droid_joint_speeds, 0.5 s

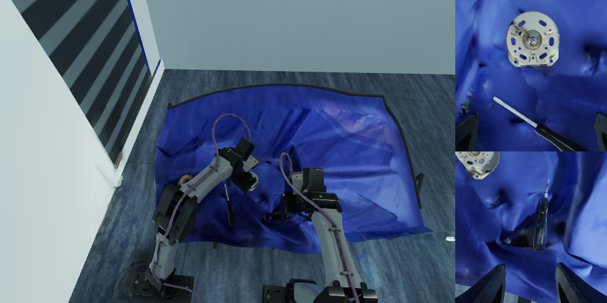R joints 2 74 62 -54 -5 -9, 299 -205 186, 41 10 -91, 21 -98 -1, 37. L joints -30 116 98 -54 3 10, 397 -12 130, 25 -20 -95, -65 -76 -1, 88. Camera -80 13 1011, 57 4 -82, 10 -100 2

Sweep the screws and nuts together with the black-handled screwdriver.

[0.00, 0.00, 0.00, 0.00, 0.00, 0.00, 0.58, 0.00, 0.00, 0.01, 0.00, 0.00, 0.00, 0.00]
